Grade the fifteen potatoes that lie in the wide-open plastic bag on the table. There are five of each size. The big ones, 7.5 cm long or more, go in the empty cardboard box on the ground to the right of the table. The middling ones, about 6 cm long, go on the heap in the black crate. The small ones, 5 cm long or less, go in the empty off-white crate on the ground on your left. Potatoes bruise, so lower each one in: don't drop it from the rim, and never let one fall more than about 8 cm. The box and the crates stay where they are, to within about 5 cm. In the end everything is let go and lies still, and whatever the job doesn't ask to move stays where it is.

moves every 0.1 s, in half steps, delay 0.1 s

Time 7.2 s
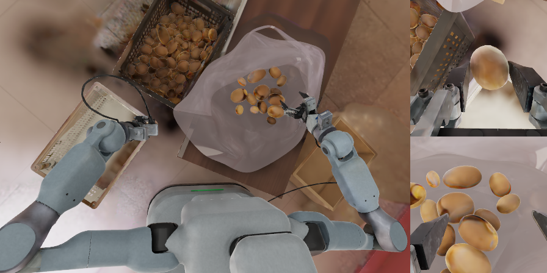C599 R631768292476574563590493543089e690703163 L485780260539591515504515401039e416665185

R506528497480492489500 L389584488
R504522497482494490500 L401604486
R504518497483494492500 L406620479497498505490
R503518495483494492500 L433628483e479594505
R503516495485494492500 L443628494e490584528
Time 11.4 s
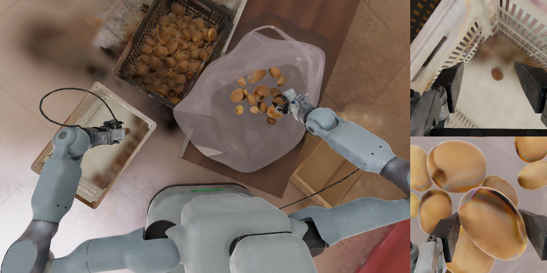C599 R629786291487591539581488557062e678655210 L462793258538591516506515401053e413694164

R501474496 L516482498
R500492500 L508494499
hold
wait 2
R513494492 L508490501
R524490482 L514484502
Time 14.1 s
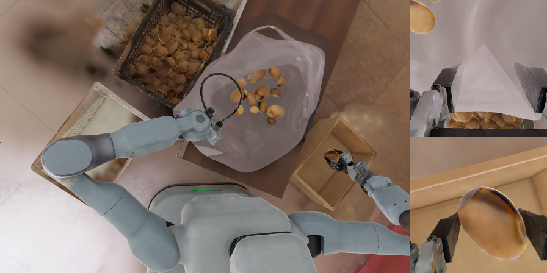C599 R709821225486591539581488557062e689669174 L551773271528594519434533432053e447672240

R524634486 L598518518507520507500
R523634491 L598520520507520507500
R520618497 L592522519505518507500
R516606496 L587524516505516505500
R516578500 L569522514505510503500
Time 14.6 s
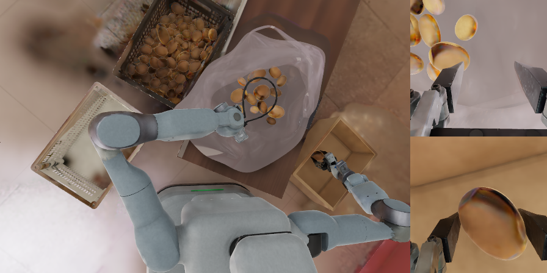C599 R712854222486591539581489557062e692699175 L576778275525595520422532447053e471672254

R512560500 L554520510503508504500
R515538504 L538514509500506502500
R509530505 L525512507
R509514505 L511508505e511518505
R505502505 L506504499e505514503
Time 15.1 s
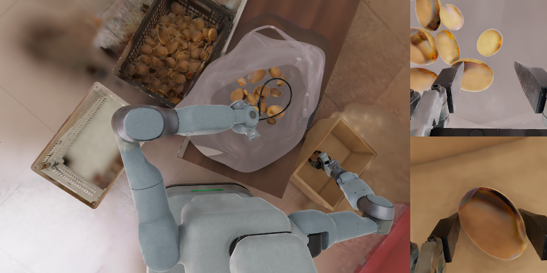C599 R712865222486591539582488557062e689713175 L584781276525595520419532451053e482674258

R507496503
R505498503
R505498503
R502498502
hold
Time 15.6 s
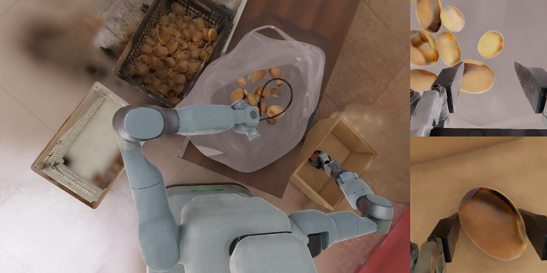C599 R713864222486591539582488557062e689713175 L584781276525595520419532451053e482675258

hold
hold
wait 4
R500500500500500500523 L502512502
R502500500500500500523 L504526501
R502492500500500500520 L508552503
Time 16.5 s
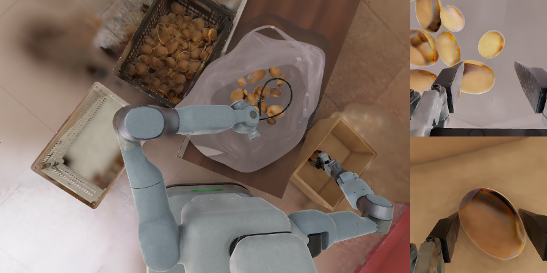C599 R713864222486591539581488557078e689712175 L585783277525595520419532451053e483678258

R500486498500500500507 L511572507
R500472498 L511572507
R496462499 L509560507e515560504
R498444500 L507540507e506552501
R494432499 L506526499
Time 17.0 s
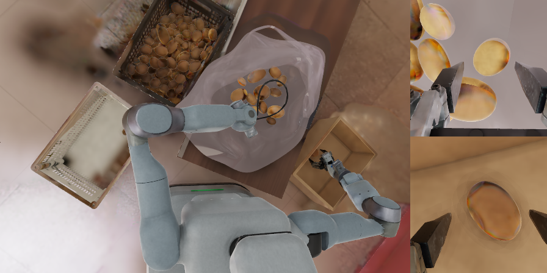C599 R714855222487591540581487557084e691702175 L588798278525595520419531451053e487687260

R494416499 L505510503500500500469
R490408499 L504504499500502500469
R486402502 L502500500500502500460e496518499
R480402505 L500500500500500500462e494520499
R471404510 L502488498500498500462
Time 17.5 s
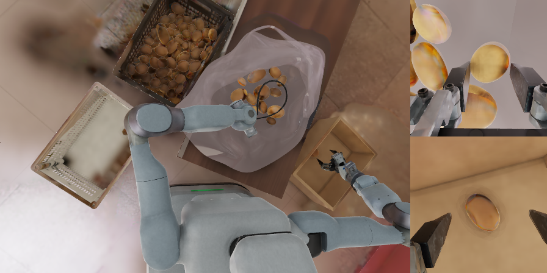C599 R713830223487591540581487557084e691679176 L588799279525595520419531451038e487691260

R466406515 L500478498500500500462
R462420518 L500448498
R462432520e478430515 L500426500e477480497
R470454516e484454514 L501428504e479486497
R479472509 L500446500
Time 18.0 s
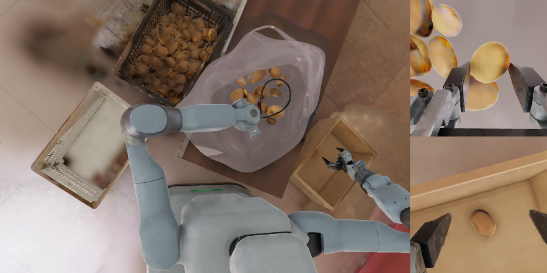C599 R707811228487591540581487557084e688660178 L588788278524595519419531451038e484688259

R488490502 L498470498
R496498501 L500488502
hold
hold
hold
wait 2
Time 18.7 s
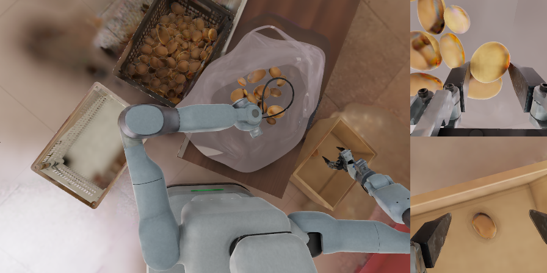C599 R705809228487591539581487557084e686657178 L588784278525595520419531451038e482686259

hold
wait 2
R498492500500498500500 L486490498
R498482500 L471482496
R500466502500492498500 L438466493
R501458504499490496500 L415454488500500502490
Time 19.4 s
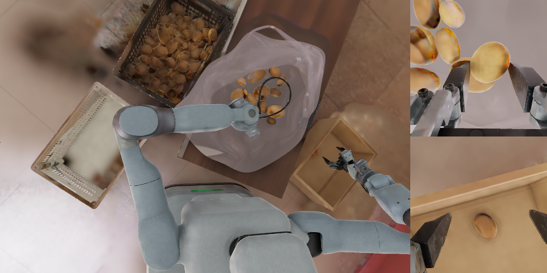C599 R704806228485591538580488559084e685653179 L581781278524595519419531451038e474684256

R493440511499486492500 L389452486
R482426517499482492500 L376456481500502502490
R471422526499478492500 L364468481501500504490e377488431
R460424532497474492500 L366478479501500506490e383500420
R448432544497472490500 L367488477
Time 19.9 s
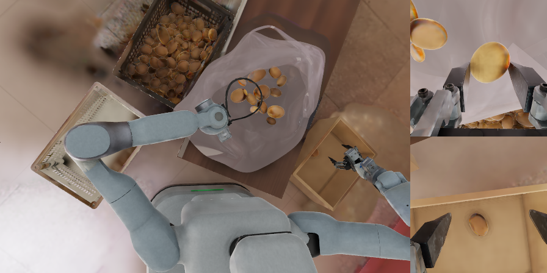C599 R700789232486593534568485572084e677640180 L548772274521596520418528450038e447678240

R443440551499470490500 L366492481500502502490
R433452552497468492500 L362504479499500504490
R433462552497468490500 L364510479499498506490
R428470559497466492500 L364516479
R423476557497464492500 L364518481501500504490e435536372
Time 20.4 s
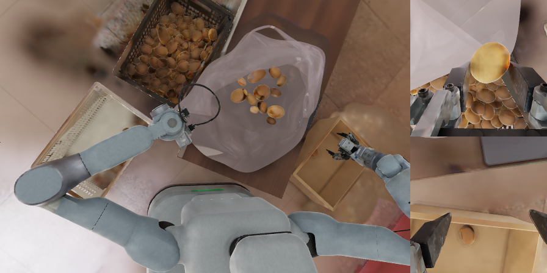C599 R684778245485595526543482588084e669630183 L512773270518596520417526451039e423681213

R426482559497464492500 L364526481e448540374
R423486557497464492500 L370532480498498502490
R426490559497464492500 L370542484499496504490
R424492559497464492500 L370554484
R426494559497464494500 L378570481496496503490
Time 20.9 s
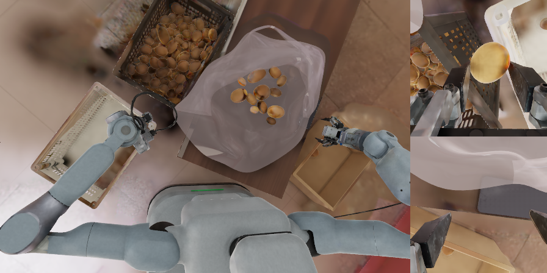C599 R665774259485597519512483598084e666629192 L477781266514597520416523452039e413687185

R426496559497462494500e499514547 L382580482
R428500561497462494500e497518553 L394594483498498502490
R424502563497464496500 L399606484
R426504561497466496500 L416620480496496503490
R426506561497466496500 L421628483495496505490
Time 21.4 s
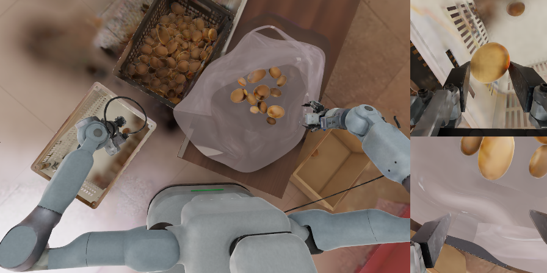C599 R647774274484598511480486597084e663632206 L451805264512597521416521450039e412690178

R428510559498466498500 L439634482
R428512559498468498500e472524571 L445638486
R430516559498470498500 L455642484e512544567
R426518559498472500500 L462642485e518560566
R433520554498476498500 L474630490
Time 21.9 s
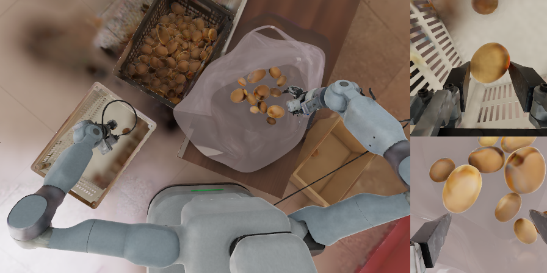C599 R628777288483599503454489588084e655637224 L440840263511597520416520450039e415696192

R441520551500480498500 L480616491
R453518539500484500500 L485590492
R464516529498488500500 L489568492
R477512521498492500500 L489548495
R480508519e494516515 L495538497
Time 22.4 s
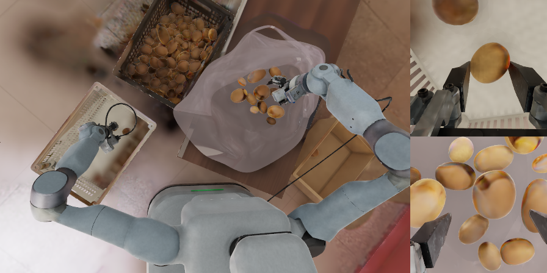C599 R617781297483599500443490581084e647641235 L438860262511598519416519450039e420707204

R491506509 L498520498
R496502503 L500506498
hold
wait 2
R498514502 L502502500500500502516
R496528503 L502500500500500502516
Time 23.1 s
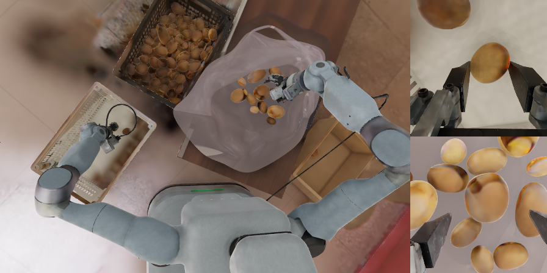C599 R616782298483599500442490581084e646645238 L437863262510598519416518449039e421709205

R492556503 L504490499500500500514
R490574503 L500482502
R490572499 L496458503
R490562499 L498440502
R490540501 L503414508
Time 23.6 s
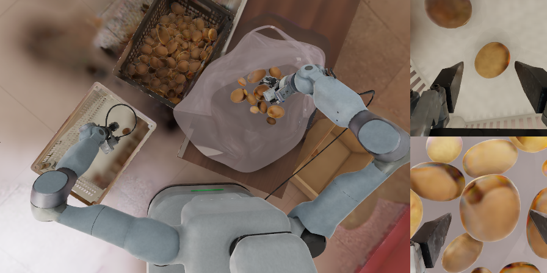C599 R614798299483599500442490581084e645652243 L437856260509598518416518449053e418704200

R494526499 L507396509
R496512503502498500469 L508380513
R496504503502498500469 L510372511
R498500500500498500460 L512370514
R498500500500498500460e506506499 L516370514
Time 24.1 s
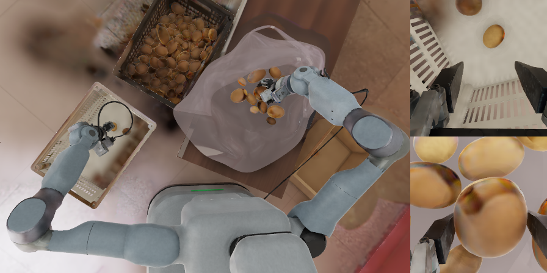C599 R613801299483599501442490581070e644654245 L436827260509598518416517449053e413693184

R498488500500500500460e509498493 L525370517
R496476501500500500460 L531372518
R498444502 L541382520
R501420504 L543394520
R503424506 L537424517
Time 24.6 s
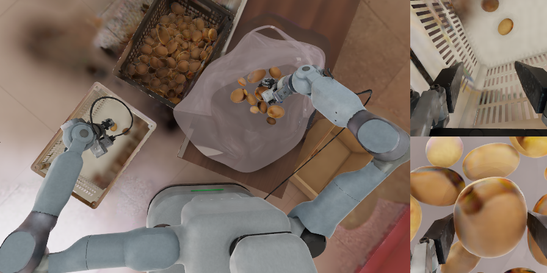C599 R613792298484599500441491580070e645651242 L444798262510598518416518449053e412689171

R502442502 L524450515
R502472500 L511478507
R500490502e511500492 L503490504
Re510506497 L498496500
L496496503
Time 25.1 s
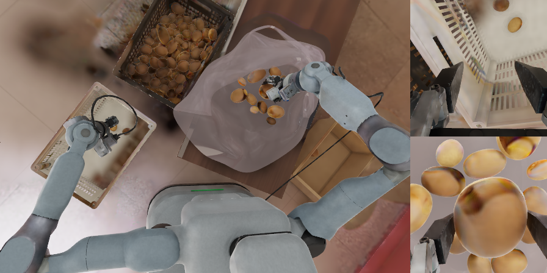C599 R614785298484599500442490581070e647645238 L448792263510598519416518450053e412689169

L496496503
L496496503
hold
hold
hold
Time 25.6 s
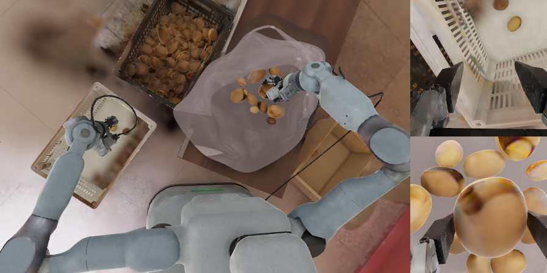C599 R614785298484599500441490580070e649645236 L447791263510598519416518450053e412689169

hold
R510494488 L508492501
R521488477 L518484501500504500500
R548476451 L539472505502508500500
R564468428 L553466506502510500500
R580466408 L582464510502516500500
R585468399 L601464512502520502500
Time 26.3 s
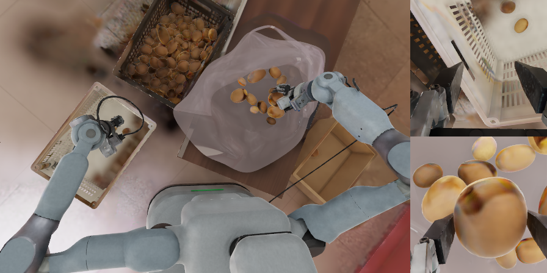C599 R627779284484599500441490580070e659641222 L457785264510598519413518455053e412689173

R588474394e581492373 L615468512502524502500
R588478393e578504366 L617474510504526499500
R586484393 L617482510504526499500
R588488394 L614486508502526502500
R590496392 L616488508502528502500
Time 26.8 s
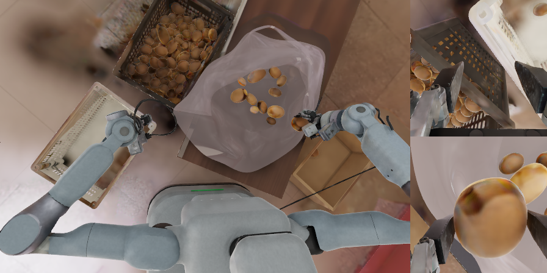C599 R652775257484599500440491580070e674638192 L486779267513597519405518475053e415690191

R590500394 L614492508504528501500e527522591
R592506392e499488409 L614494508504528501500e533526592
R596508391e493488420 L618500505504530499500
R592518394 L614500508504530499500
R596526395 L612502508502530502500
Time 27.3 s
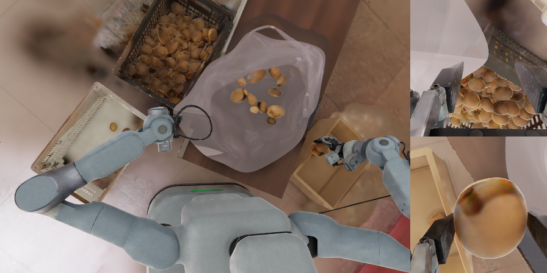C599 R675777230484599500440490579070e676637171 L516777269518597519402518501053e424693216

R591550400 L611502510504528501500
R586568407 L611502510506528501500
R565594420e532546514 L611504510504528501500
R557608433e539558533 L613506510504528501500
R541626446 L611506512504526501500
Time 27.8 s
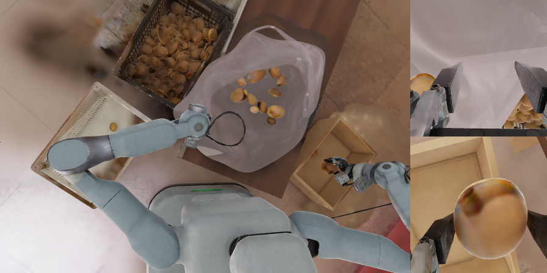C599 R694797209484599501440489580070e681647167 L545777272521596518405516527053e443696238

R531634461 L610508508504526501500
R513638480 L611510510506526501500
R510640488 L610512508504524499500e599494555
R505638493e528622524 L610514508502522502500e602490548
R507638495e517626520 L605514515507522503500
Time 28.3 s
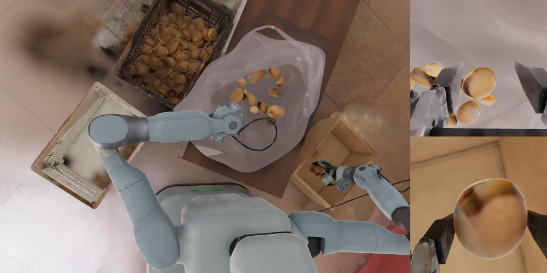C599 R697833205483599501441489580070e691674173 L574779274524595517414513549053e467697253

R507624495 L607514513506520501500
R508610499 L603518512502516502500
R512584500 L586518508502512502500
R510564501 L568518508502510500500
R510542501 L545516506500506500500e547490505
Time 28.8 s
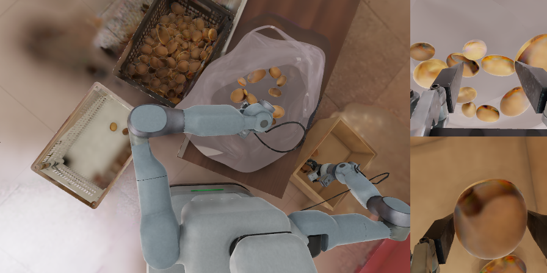C599 R697859204483599500441490580070e692699176 L598781276527595518422511562053e489697259

R506532501 L531514504500502502500e537484505
R504516501 L513506506
R502504502 L504504501
hold
hold
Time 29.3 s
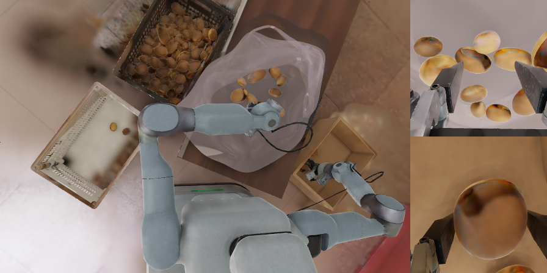C599 R698864204484599500441490580070e691705176 L602783277526595518423510563053e495696260

hold
hold
hold
R502498500500500500516 L502512500
R502498500500500500516 L504526501
R502492500500500500514 L508554501
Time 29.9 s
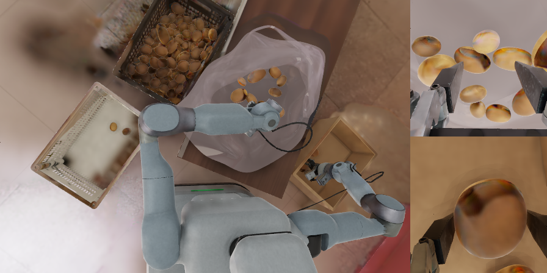C599 R698863204484599500441490580080e691704176 L603785277527595518423510563053e496698260

R500488498500500500505 L513574504
R498474498 L510572503
R498464498 L509560505
R499446496 L507540505e514510498
R495434497 L504528501e510502501
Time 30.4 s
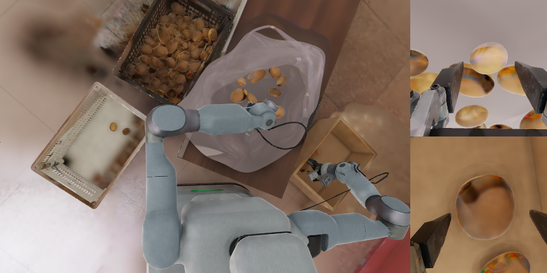C599 R699855204484599501441490580084e692695175 L606799279527595517423510563053e499704259

R495418497 L500512502500500500471
R492410497 L500504502500500500471
R490404499 L500502500498500500460
R486404502 L498502500498500500461
R483402508 L498490500500500500461
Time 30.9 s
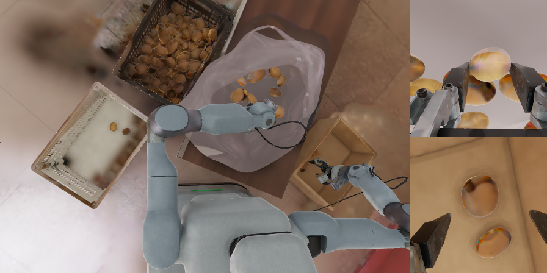C599 R699831204484599500442490581084e691674175 L606801279527595517423510563040e500703259

R482402513 L498478500500500500461
R480416515e476418514 L498450500
R482428515e474428518 L498426500
R484454504 L500430500
R486470504 L498446500
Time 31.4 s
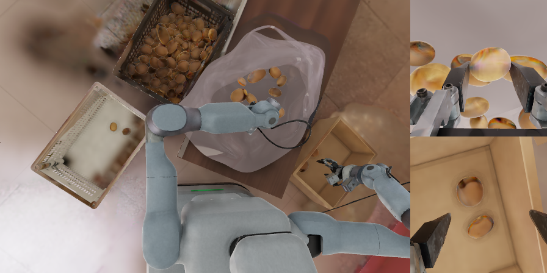C599 R696811208484599501441490580084e686656175 L606789279526595517423510563040e499699260

R490488501 L496474499
R496496501 L498490502e498484500
Le500490500
hold
hold
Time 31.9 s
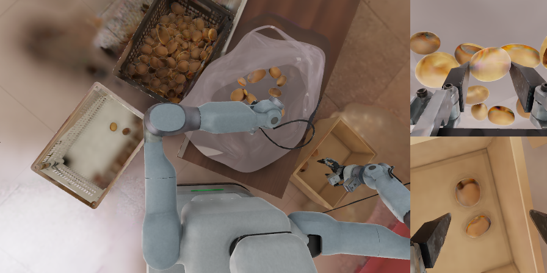C599 R695810208484599501441490580084e685653175 L605786279527595517423510563040e497694260

hold
R498494500500502500494 L485490494
R500488500500502500494 L471482492500498500490
R500480500 L438468493498492500490
R498476500498500498500 L417460486498490502490
R496466503498502498500 L391458483498488502490
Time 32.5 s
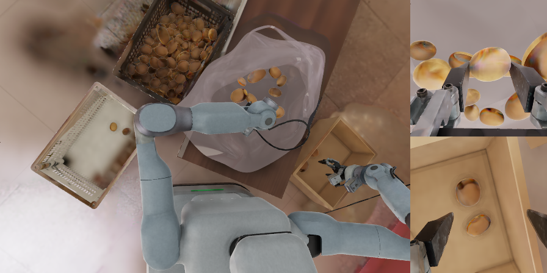C599 R695806208484599500442491581079e683649176 L593781277524595517420510559040e486691259

R493456507500502498500e474454518 L379462473496488503490
R492444511499504496500e465442521 L367472475497484505490
R485440510497504494500 L369480472496484503490
R476440518497504494500 L365494471497482505490
R469442525499504496500 L365500471497480505490
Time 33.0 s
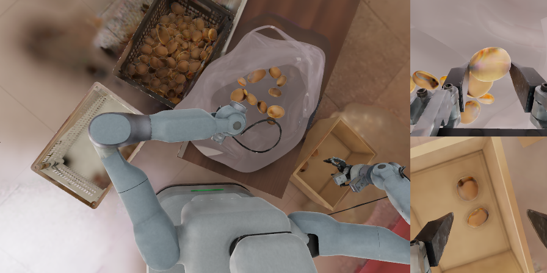C599 R692792211488599499446494584079e675637178 L559775271519597517411509545040e458685249

R462448534499504494500 L366506469497480505490
R459454540499504494500e457454526 L363508471497478507490
R452464545499504494500e462464534 L364514469497478507490
R454474543497504492500 L366516471497478505490
R446482548497504494500 L366522471497478505490
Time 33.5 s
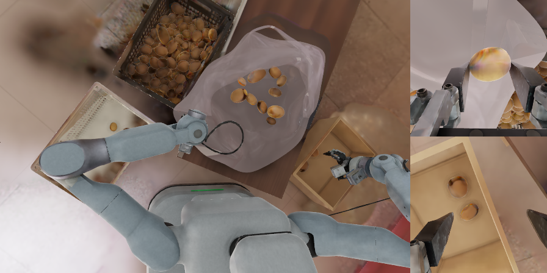C599 R683780221494600499451498587079e666626183 L524778265511598517404506526040e433685228

R447488550497504494500 L367524473497476505490
R447494550497504494500 L368526470497476505490
R447498552499504494500 L368528470497476505490
R447500552499504492500 L370534468497476505490
R447500550499506492500 L370538470499476504490
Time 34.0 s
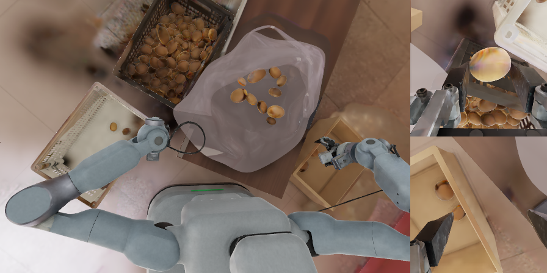C599 R670778235501600498457502590079e662625191 L489784259503598518400502505040e417687198

R445502550499504494500 L372546468497476505490
R447504550497504494500 L372552470497476505490
R449504552497504494500 L373560472499476504490
R449504556499504492500 L375566471499476504490
R449504556501506492500e493516549 L383578470497478505490
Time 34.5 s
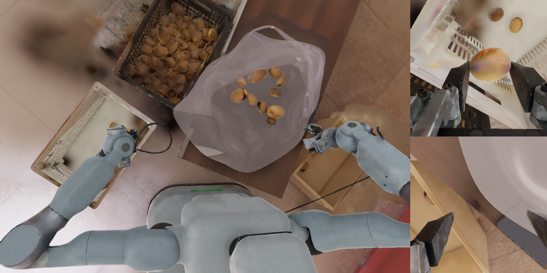C599 R657778248507600496463506593079e659626203 L457797253495598518401498485040e412689175

R447506554499504494500e493518549 L385586472499480504490
R447506554499504496500 L393598471499482504490
R449506556501504494500 L397606470497484505490
R451508555501504494500 L411616474497486505490
R449510554499504494500 L420622477499486504490
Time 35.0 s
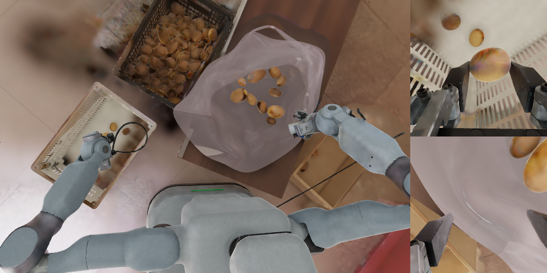C599 R644780261512599496468508594079e654630217 L433822249490598518405496470040e412690175

R453510551499504494500 L436630477497490505490
R455510551499504494500 L442634478497492505490
R462510544 L459622482497494505490e516560566
R465510539502502498500e485520535 L463610481497496505490e517566548
R476508528e491518523 L482584490
